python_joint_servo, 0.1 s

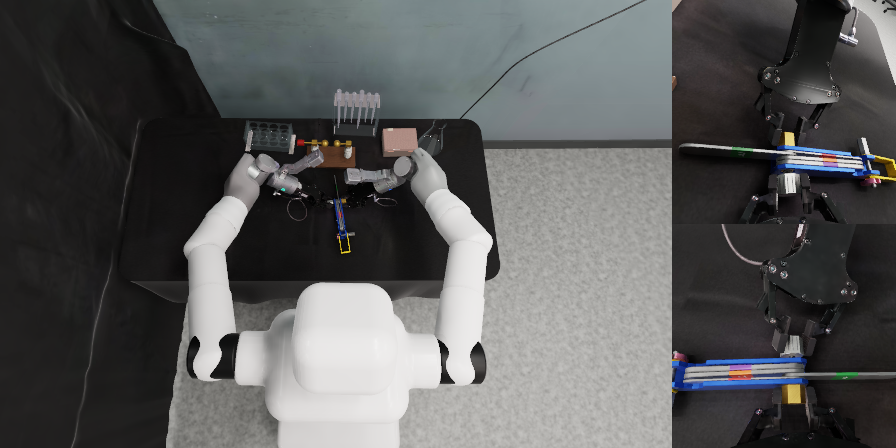R joints 76 17 -116 -37 61 -14 61, 501 -31 23, -12 71 -69, 99 16 -1, 21. L joints -66 17 89 -32 -53 12 -70, 494 32 26, -13 -80 -59, -90 -16 41, 22. Camera -6 10 1245, 33 -1 -94, 2 -100 1
right.servo_j([1.321, 0.293, -2.017, -0.644, 1.065, -0.244, 1.071])
right.gripper.move(0.021)
left.servo_j([-1.157, 0.304, 1.556, -0.564, -0.932, 0.210, -1.217])
left.gripper.move(0.022)

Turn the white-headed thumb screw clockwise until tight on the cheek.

right.servo_j([1.322, 0.295, -2.018, -0.647, 1.063, -0.244, 1.069])
right.gripper.move(0.000)
left.servo_j([-1.154, 0.372, 1.555, -0.698, -0.923, 0.204, -1.125])
left.gripper.move(0.011)
